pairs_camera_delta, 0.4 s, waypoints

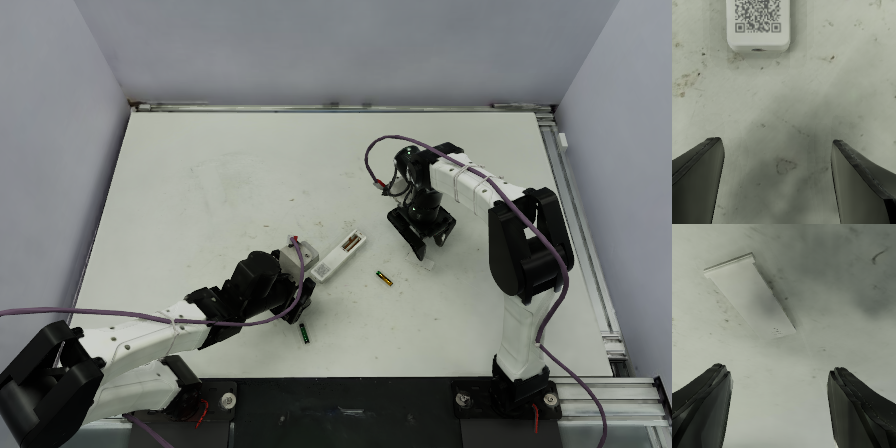R 200 49 1006, 2 54 84, 81 -51 30, 46. L -78 139 953, 56 -14 82, 72 58 -39, 56. Camera 945, -1 -51 -86

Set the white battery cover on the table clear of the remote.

R: position x=-13 y=+2 z=+1 rotation rx=+1.1 ry=-12.7 rz=-19.1 grip=-1 | L: position x=+0 y=+0 z=+0 rotation rx=+0.3 ry=+0.2 rz=+0.1
